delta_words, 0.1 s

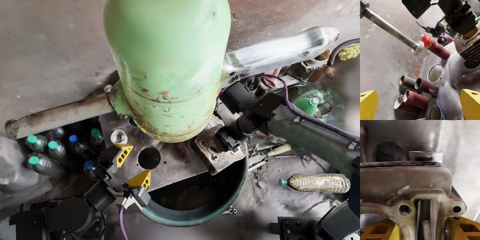R 139 763 225, -24 97 -2, 81 21 54, 39. L -101 608 127, 65 17 74, 38 77 -52, 80. Camera 824, 0 93 36, 100 0 0

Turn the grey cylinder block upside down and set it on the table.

R left 7 up 45 near 22 tipnear 5 cw 3 tipleft 12 close 24 L right 23 up 19 near 17 tipaway 11 cw 9 tipright 1 close 1
